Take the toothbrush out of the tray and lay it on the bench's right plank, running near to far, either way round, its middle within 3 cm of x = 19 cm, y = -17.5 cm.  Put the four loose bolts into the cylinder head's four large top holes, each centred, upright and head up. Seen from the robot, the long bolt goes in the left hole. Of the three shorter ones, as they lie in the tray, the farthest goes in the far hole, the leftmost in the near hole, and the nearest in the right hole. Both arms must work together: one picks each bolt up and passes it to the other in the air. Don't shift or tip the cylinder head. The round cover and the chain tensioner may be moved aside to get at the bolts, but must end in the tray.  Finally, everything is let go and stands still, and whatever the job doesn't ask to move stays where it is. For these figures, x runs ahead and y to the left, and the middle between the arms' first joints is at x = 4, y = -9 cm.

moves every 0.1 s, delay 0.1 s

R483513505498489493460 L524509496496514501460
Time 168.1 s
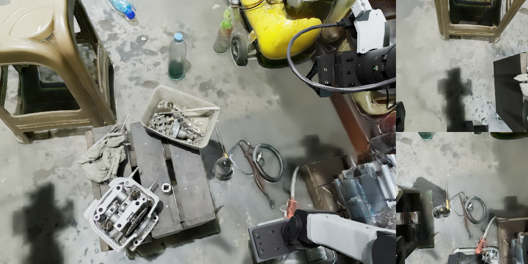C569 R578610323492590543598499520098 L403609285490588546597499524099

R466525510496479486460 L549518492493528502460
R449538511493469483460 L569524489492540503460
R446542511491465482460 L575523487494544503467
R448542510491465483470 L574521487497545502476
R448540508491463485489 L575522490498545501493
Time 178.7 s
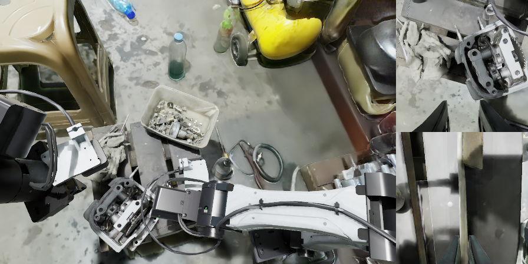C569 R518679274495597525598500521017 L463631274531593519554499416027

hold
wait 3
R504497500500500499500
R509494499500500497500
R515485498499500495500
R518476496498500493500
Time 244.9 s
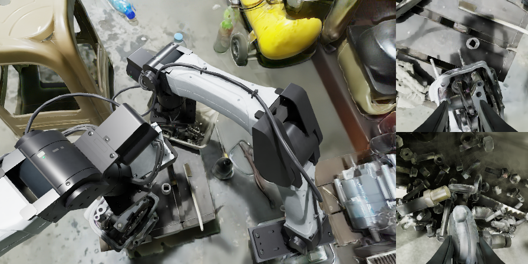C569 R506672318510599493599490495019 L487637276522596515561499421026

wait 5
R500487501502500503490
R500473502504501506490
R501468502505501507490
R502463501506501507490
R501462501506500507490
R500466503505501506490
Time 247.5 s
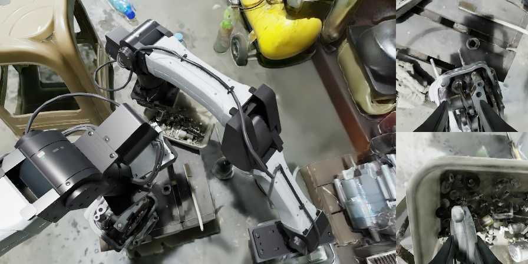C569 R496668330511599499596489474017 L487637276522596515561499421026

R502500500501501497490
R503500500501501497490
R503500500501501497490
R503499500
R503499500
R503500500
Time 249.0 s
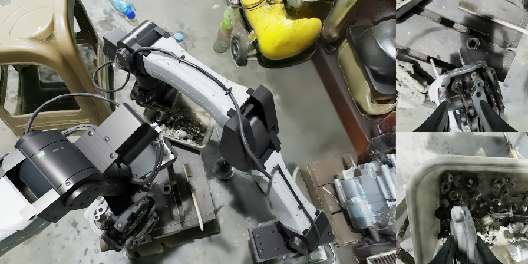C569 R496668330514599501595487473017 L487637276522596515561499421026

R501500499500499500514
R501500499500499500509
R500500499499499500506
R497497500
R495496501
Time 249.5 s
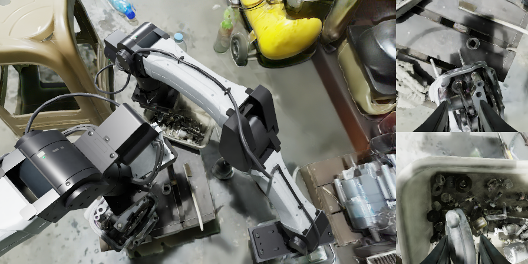C569 R497670329517599500595483473026 L487637276522596515561499421026

R494495501501500504500
R494495502501500504500
R495496501501500503500
R495496501501500503500
R483463507508500513500
R473430513515500523500
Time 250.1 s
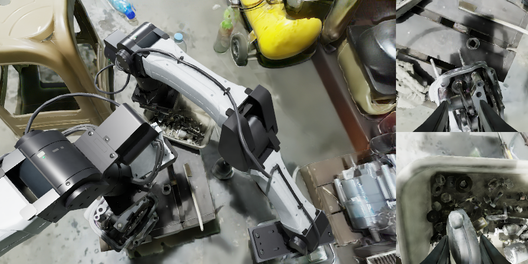C569 R497669329516599500595485473026 L487637276522596515561499421026

R477425511516500527500
R485431506515500527500
R499459496509500522500
R503486492505500518500
R505500492504500517500
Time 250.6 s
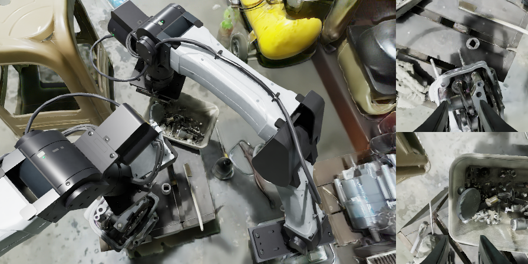C569 R495649328490599513595513473026 L487637276522596515561499421026

R504499494505500519500
R503498495506500520500
R502500495507500521500
R505517495504500515500
R509532494501500509500
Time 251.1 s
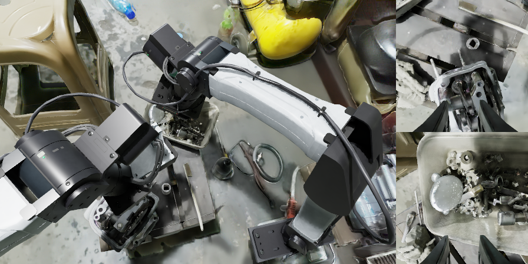C569 R503656321476596513592527471026 L487637276522596515561499421026

R503532499501500507500
R498526503503500507500
R496522503503500506500
R499525500501500503500
R500518499
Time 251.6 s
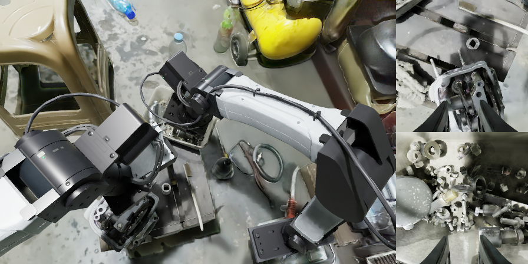C569 R506669318474596511591528470026 L487637277522596515561499421026

R499511501
R500509500
R501508499
R501508499
R501508499
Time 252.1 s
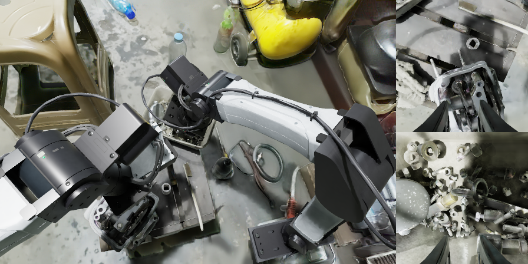C569 R505670319473595512591530470025 L487637277522596515561499421026

R502508498
R502507497
R502506496
R502505496
R501501498
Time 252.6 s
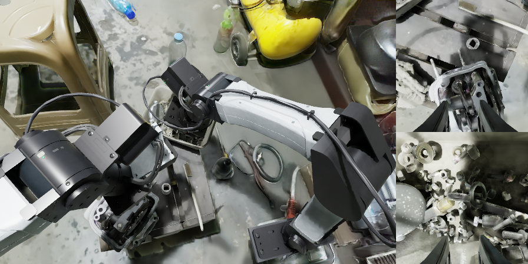C569 R506673319473596511591529470025 L487637277522596515561499421026

R500497500
R499497500
R499497500
R499497501
R500497501
R500497501
R500497501
R499497501
R499497501
R499497501
R499497501
R499497501
R499497501
R499497501
R497499502501499500484
R495501502500499500484
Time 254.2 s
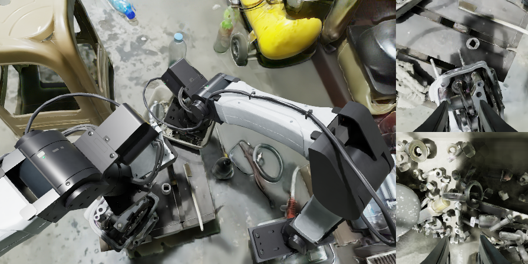C569 R506673318474596510591528470018 L487637277522596516561499421026

R493503503500499500491
R493506504
R494511502499499499500
R495512501
R495511501
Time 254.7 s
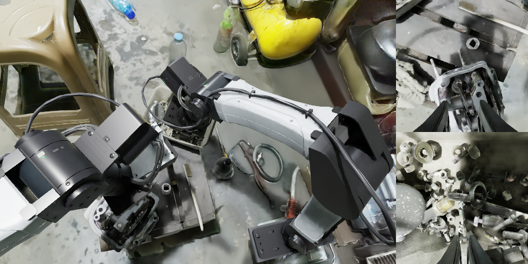C569 R506673319474596510591528470008 L487637277522596516561499421026

R495508501
R496507501
R496508501
R497507500
R497504501
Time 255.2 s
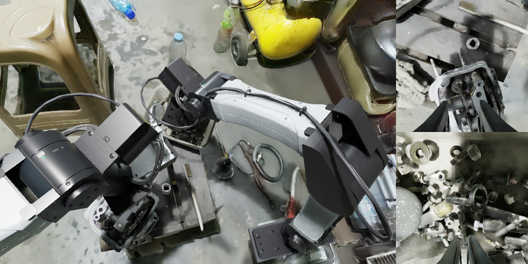C569 R505675319475596509591527470008 L487637277522596516561499421026

R497501501
R498499502
hold
hold
hold
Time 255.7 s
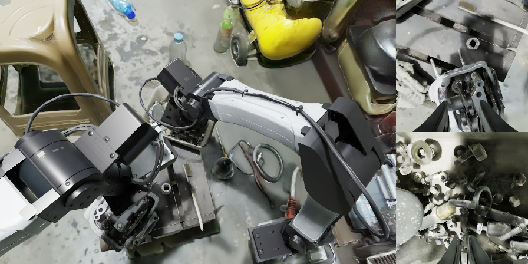C569 R504675319474596510591527470008 L487637277522596516561499421026

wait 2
R499504499499500499500
R498507499
R498508499499499498500
R498508499
R498507500499499498500
R498504500
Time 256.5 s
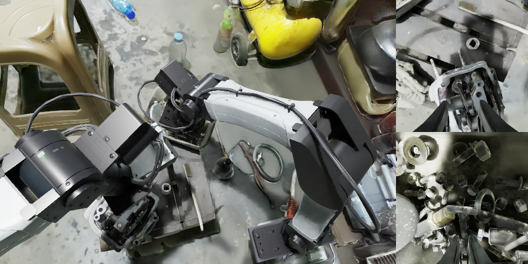C569 R504678319476597508592525471008 L487637277522596516561499421026

R499504500
R499504500499500499500
R499502500
R499502500
hold
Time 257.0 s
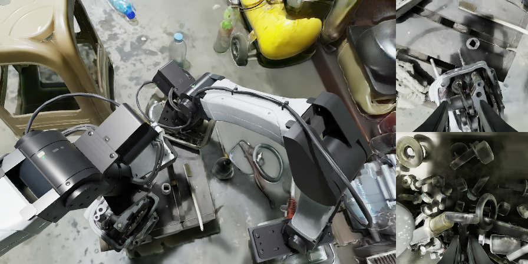C569 R503679319477597507593524471008 L487637277522596516561499421026

hold
R499501499
R499502499
R499503499
R500504499
R500504499
R500504499
R500504499
R500504499
R500504499
R500504499
R500503500
R500503500
R500503500
R500503500
R500503500499500500491
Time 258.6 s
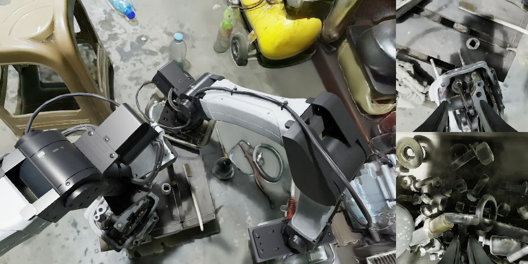C569 R503679319478597507593523471008 L487637277522596516561499421026

R500503500499500500491
R501503499
R502503498
R502503498
R502503498
R502503498
R502503498
R502503498
R502503498
R502503498
R502503499
R502503498
R501484500503501503496 L509494512508500489500
R500465503506501507496 L519489524516501479500
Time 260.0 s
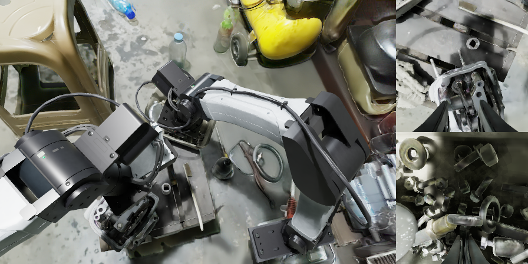C569 R503679320477597508593524471004 L487638277523596517561499421026

R502446503510501510496 L518487526519501475500
R505429503512502513496 L518484526520503474500
R509438501511502511496 L517483524520504475500
R514459497507503507496 L516484522519504476500
R512478477486506505496 L515483521520504476500
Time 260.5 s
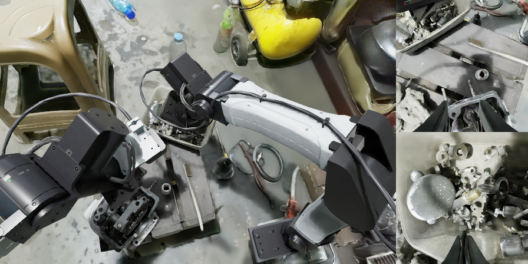C569 R503662320464591519588540475004 L489638284545582535563499422026

R508483460469509507496 L515481521521505475500
R502475459462513509496 L514478521522505475500
R497468463461516509496 L514476522522505475500
R495467468461518507496 L514473521523505476500
R496469468460518505496 L512471520524505476500
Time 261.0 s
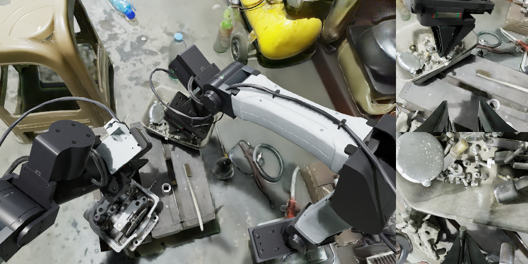C569 R501657310455589491580535451004 L489638291563560549562499422026

R497471468460518503496 L506482517521503479500
R496470470460518502496 L501492515517500483500
R494475477464517500496 L508500514511501488500
R493480483468517497496 L517502514507502491500
R498485488477512497496 L522504514504503493500
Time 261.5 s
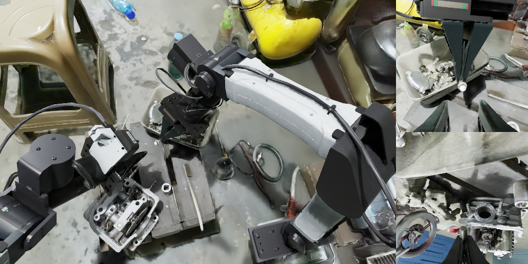C569 R497653303448578466567512426004 L489641296569544557563501423026

R502486490485508497496 L521508510502503495500
R505485492491505498496 L518506506502503496500
R506484494494504499496 L515504503501503497500
R506485495495503499496 L511500502502502497500
R506485495496502499496 L510499501501502497500
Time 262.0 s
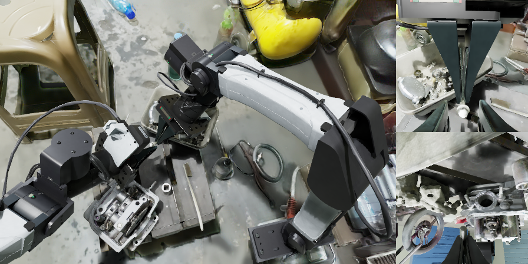C569 R496652301447575461563503422004 L493646299571544556562499422026

R505487496497502499496 L509497500502502497500
R504489497 L508497500
R504492497 L507497499
R502493498 L507497499
R501494500 L506498499
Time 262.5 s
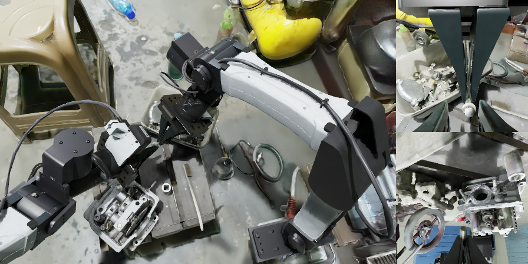C569 R497650300448575459561499421004 L493646299571543556562499422026

R500497501 L506498499
L505499499
L504499499
L502500498
L501500498
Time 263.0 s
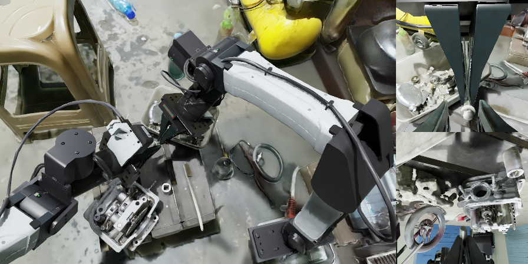C569 R497649300447575459561500421004 L495645299572541556562499421026

hold
hold
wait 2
L499500498
L498501496
L498500496
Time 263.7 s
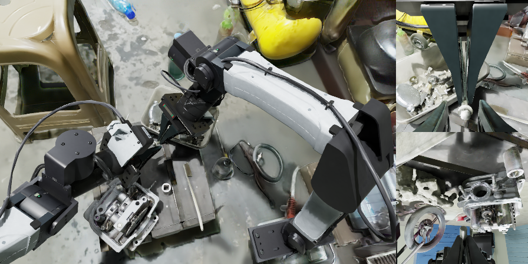C569 R497649301447575459561500421004 L495646299572541555561499421026

L499498497
L500495499
L500494499
L499494499
L499494500
L499496500
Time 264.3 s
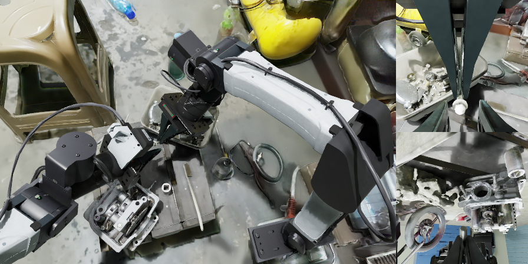C569 R497649301447575460561500421004 L495646298573541555561499421026

hold
hold
hold
L499501500499499501474
L499501500499499501474
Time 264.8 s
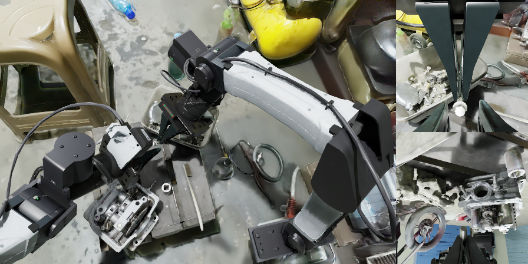C569 R497649300447575459561500421004 L495646298572541556561499421011

L500500499499500501490
L500500499500500501490
L500500500500500500490
hold
hold
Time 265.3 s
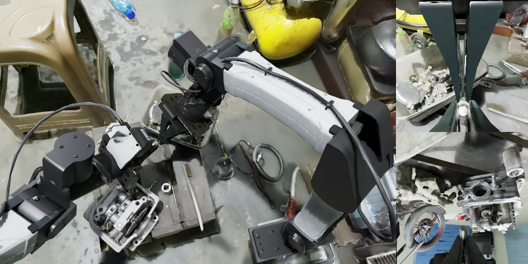C569 R497649300447574459561500421004 L494646298572541556561499421011

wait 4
R500501500500500500514
R500501500500500500512
R500501500500500500509
R501501498
R502501497
R502501497
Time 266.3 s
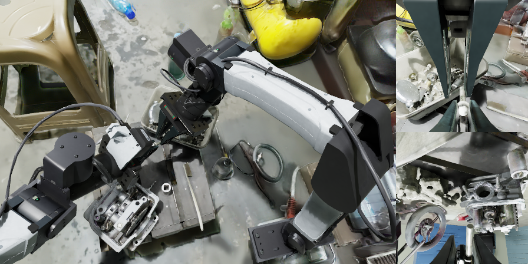C569 R497649301447575460561502421016 L494646298572542555561499421011

R502501497
R501500497
R511499503502497498500 L484519482487498510490
R522499509504494497500 L467540464473497521490
R524500516512487499500 L458534455468495528490
R520500520519480502500 L455520455468494531490
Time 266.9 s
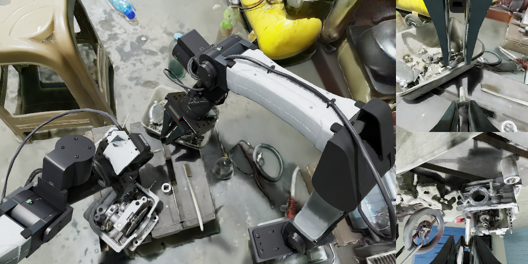C569 R502649303449577461563502422016 L489652291566558548563492423011

R513504517525471504500 L457503458471494532490
R510508515527465504500 L457496456471495534490
R509510514528461504500 L457496454470495536490
R509511515529459504500 L456497453469495537490
R508510515528457504500 L460500457469494536490
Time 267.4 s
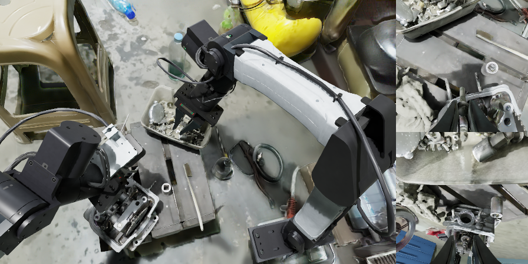C569 R507651309458585469585526455016 L480644281540587530569493428011

R508510515528456503500 L463498461471492534490
R507510516527454502500 L469499468477492529490
R507510515526454502500 L473499473482492524490
R506509516525453501500 L472506472486493519490
R506509516524452500500 L472510472488494515490
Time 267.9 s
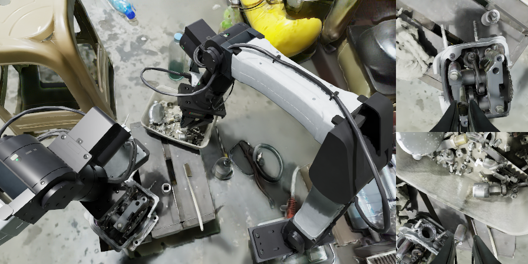C569 R511655314470592477594534511016 L475642272513599509575496434011

R503509517524452500500 L476508478491496512490
R501508518523451500500 L481507483494497509490
R498509518521454501500 L485503487496499507490
R495511519519458502500 L487503489497499506490
R492516518516466503500 L487502490497499506490
